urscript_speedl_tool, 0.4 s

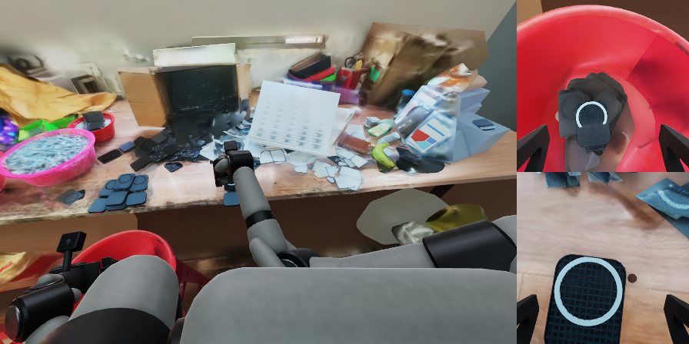R -87 528 490, -12 82 57, 98 0 21, 89. L -434 569 186, -10 80 59, 98 -1 19, 78. Base. Camera 562, 0 72 70, 100 0 0

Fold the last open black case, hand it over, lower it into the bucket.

speedl(in_tool([-0.032, -0.023, 0.001, -0.06, 0.00, 0.11]), a=5) # right
rq_move(0) # right
speedl(in_tool([0.000, 0.000, 0.000, 0.00, 0.00, 0.00]), a=5) # left
rq_move(33) # left
set_base([0.000, 0.000, 0.000])
